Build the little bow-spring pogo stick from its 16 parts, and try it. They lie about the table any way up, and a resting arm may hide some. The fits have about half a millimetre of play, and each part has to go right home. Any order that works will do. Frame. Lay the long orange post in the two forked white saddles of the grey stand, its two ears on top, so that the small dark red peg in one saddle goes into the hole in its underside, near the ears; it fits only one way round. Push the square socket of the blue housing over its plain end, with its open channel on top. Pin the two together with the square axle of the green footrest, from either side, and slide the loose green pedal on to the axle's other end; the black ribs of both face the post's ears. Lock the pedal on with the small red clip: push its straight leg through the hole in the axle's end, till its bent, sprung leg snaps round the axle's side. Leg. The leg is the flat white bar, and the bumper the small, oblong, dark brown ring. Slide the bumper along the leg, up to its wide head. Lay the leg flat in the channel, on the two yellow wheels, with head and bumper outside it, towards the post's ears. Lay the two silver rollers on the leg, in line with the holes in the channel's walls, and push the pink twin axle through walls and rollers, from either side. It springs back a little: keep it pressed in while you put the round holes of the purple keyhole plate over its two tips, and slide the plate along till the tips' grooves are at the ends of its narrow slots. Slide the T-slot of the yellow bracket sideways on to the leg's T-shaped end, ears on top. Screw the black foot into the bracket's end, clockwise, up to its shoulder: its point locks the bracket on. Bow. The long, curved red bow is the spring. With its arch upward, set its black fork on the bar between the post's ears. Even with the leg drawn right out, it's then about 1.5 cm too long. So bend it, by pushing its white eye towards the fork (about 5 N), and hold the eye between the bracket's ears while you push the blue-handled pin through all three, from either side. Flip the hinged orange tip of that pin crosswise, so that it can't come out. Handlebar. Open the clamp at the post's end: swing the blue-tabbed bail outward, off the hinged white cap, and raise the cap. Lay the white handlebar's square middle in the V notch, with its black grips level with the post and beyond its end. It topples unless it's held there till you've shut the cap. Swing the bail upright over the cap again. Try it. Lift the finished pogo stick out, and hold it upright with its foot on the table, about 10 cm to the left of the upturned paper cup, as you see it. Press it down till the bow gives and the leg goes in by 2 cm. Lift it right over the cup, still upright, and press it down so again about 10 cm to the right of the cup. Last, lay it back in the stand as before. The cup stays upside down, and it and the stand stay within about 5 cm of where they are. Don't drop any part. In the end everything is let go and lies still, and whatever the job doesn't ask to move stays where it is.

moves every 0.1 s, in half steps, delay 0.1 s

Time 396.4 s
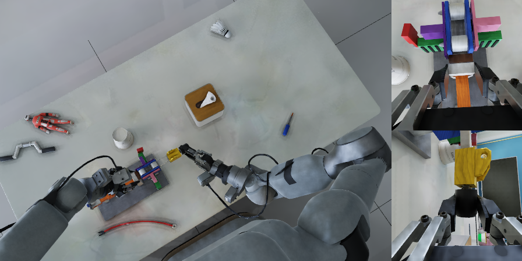C576 R488815314419528551487406531029e612729294 L449816291540588525551501414034e385693206

R496496494466498483500
R496496494467498481500
R494496493467498481500
R493494495466498483500
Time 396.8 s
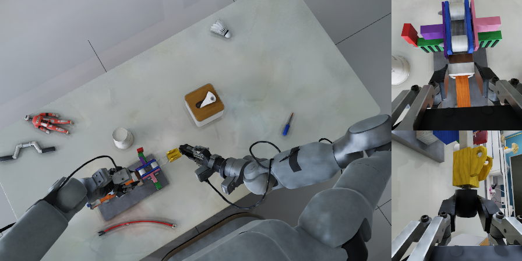C576 R488816314424552540473420553029e616720298 L449816291540588525551501414034e385693206

R495494496466496483500
R495494496466496483500
R495494496466498483500e499484513
R494494498469498482500e493490512
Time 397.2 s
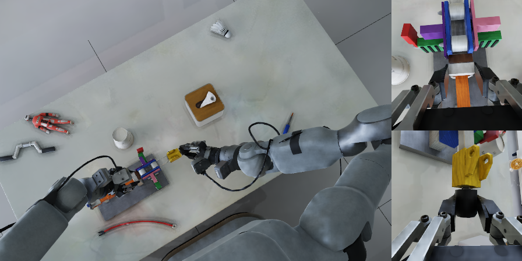C576 R488816313433570523462441571029e616714302 L449816291541588525551501414034e385693206

R494496498469498482500
R494496499469498482500
R493496501469498482500
R493496501468498484500
